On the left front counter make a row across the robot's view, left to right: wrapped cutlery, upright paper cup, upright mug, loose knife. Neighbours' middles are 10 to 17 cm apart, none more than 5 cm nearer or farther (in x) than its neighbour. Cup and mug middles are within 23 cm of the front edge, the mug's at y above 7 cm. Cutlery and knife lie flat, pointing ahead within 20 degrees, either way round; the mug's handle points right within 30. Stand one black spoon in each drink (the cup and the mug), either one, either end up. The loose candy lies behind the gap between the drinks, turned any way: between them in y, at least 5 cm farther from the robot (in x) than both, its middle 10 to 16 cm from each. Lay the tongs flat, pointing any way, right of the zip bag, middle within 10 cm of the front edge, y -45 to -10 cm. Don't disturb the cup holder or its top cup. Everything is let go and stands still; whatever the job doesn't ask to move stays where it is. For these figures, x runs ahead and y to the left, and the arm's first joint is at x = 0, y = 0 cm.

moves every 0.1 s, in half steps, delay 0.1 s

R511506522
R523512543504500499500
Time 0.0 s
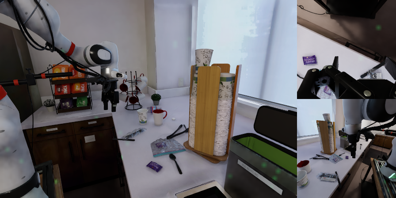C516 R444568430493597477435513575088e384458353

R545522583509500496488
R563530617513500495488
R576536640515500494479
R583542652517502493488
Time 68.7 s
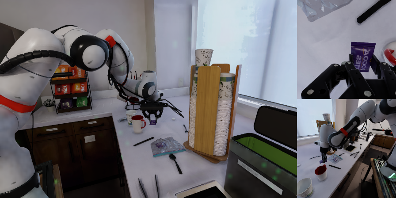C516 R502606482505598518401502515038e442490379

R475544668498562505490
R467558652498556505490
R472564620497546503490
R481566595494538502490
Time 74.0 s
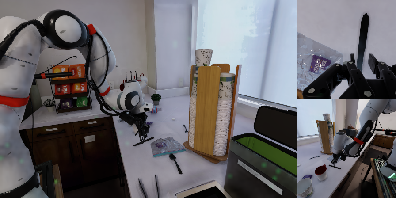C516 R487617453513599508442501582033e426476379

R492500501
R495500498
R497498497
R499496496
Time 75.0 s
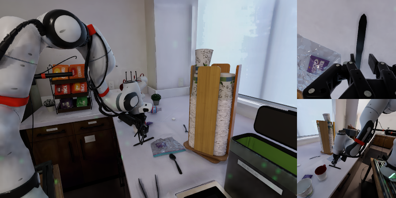C516 R486617454514599510442500581033e426476379

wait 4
R500516504
R498532507
R501544508
R502556512
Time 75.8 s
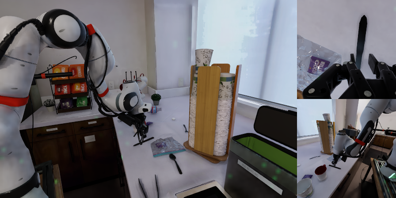C516 R485618453515599509442501581033e426476380

R507556512
R510552515
R513542516
R514532518
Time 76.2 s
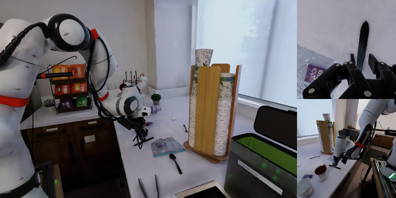C516 R484623453514599508442501581033e427478382

R514524520
R514520520
R514516520
R514516518
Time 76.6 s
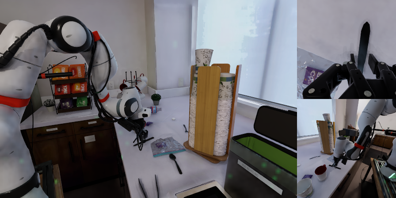C516 R484625453514599508442501581033e428480383

R513516516
R513516516
R510516515503500501467
R509512512503502501467
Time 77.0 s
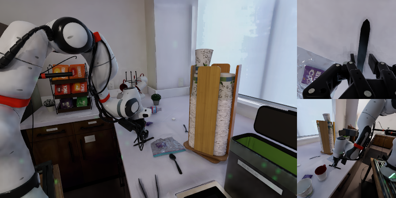C516 R485626454514599509442501581031e429480383

R505506507503500501471
R503500501500500500482
R497502499500500500485
R497500497500500500485
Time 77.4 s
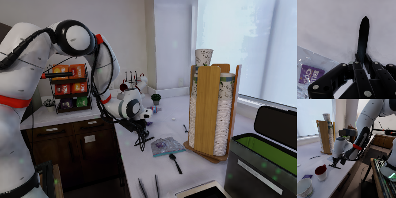C516 R486627455514598510442500581016e430482384

R497500497500500500485
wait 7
R497476497
R497452497
R503434501
R507416502
R522428507
R538446515
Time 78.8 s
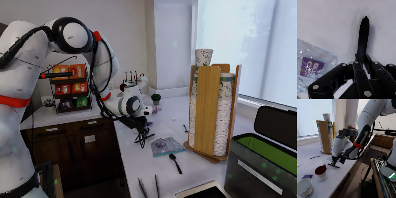C516 R487621457516598511442500582016e429480383

R539476517
R538502520
R525524516498498505490
R518538512498498505490
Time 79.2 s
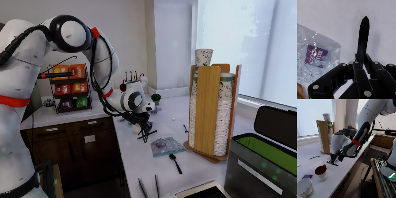C516 R492618459517598510443501582016e429479382

R514540509498498505490
R514534508
R515522511
R515512511
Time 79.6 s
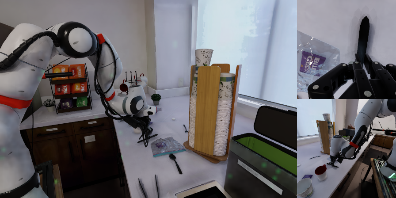C516 R492624459514599509444500583016e432483384

R515506511
R515504511
R513500510
R513498510
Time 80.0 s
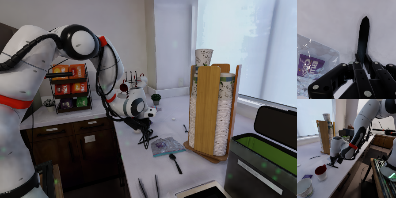C516 R492627459514599510444500583016e433485385

R513496510
R513496510
R513496510
R512496508
R511496506
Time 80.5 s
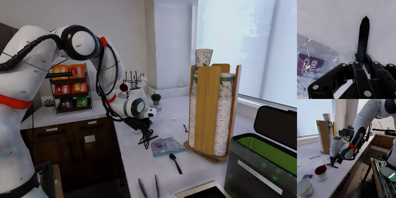C516 R492627459514599510444500583016e433485385

R508496503
R503498501
hold
hold
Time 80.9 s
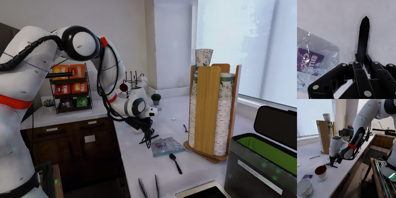C516 R494626460515598510442500582016e434486386

R497498499
R497498499
hold
hold
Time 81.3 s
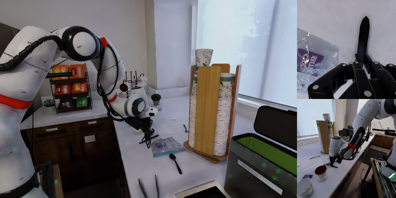C516 R494626460514598510442500582016e434486386

hold
hold
R499498498500500500517
R499498498500500500517
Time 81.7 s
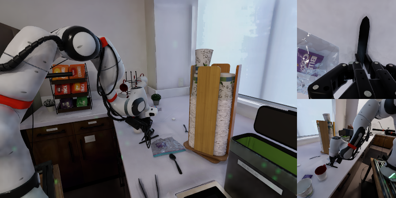C516 R494627460514599510442500582016e434486386

R499496498500500500517
R499496498500500500508
R502476499
R504456500501500497500
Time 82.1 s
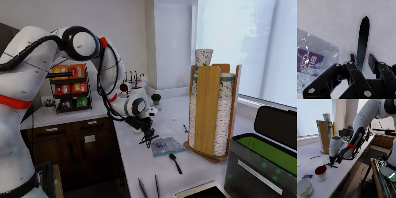C516 R494626460514599510443500582033e433485386

R533434508505502492493
R560420515511502485493
R598424526516504475484
R630432535522506468490
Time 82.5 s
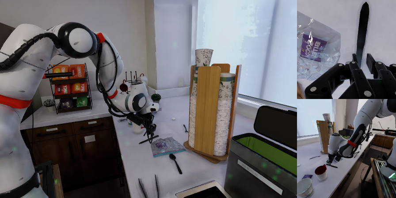C516 R499618463519597513443500582024e432483385

R648458550525506460482
R654480565528508457490
R653506580528508457488
R654524588528506457500
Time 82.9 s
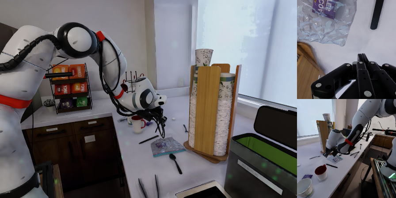C516 R521608468538590523447501585004e432486388

R653532591526504458500
R655534590525504460500
R641536580522502468500
R627536573518500476500
